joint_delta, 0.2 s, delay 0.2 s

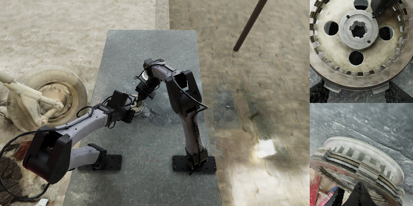R joints 26 127 94 -61 -41 47, 313 58 40, -33 56 -76, -46 -80 -39, 0. L joints -25 70 30 -22 -2 -1, 244 109 31, 43 -17 -89, -40 -92 -1, 59. Camera -129 -41 842, 47 1 -88, 1 -100 0

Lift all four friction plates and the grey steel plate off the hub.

L499498495516499495486
